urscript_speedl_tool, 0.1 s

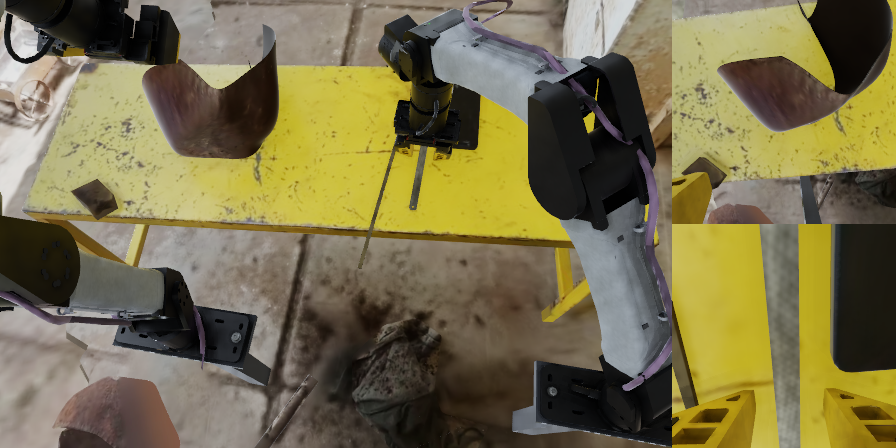R 85 687 458, 0 100 0, 97 0 -24, 35. L -293 405 443, 7 90 43, 98 1 -18, 94. Camera 699, -8 90 43, 100 9 0

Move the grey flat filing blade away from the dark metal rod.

speedl(in_tool([-0.004, 0.003, -0.003, 0.00, 0.00, 0.00]), a=5) # right
rq_move(157) # right
speedl(in_tool([0.000, 0.000, 0.000, 0.00, 0.00, 0.00]), a=5) # left
rq_move(0) # left
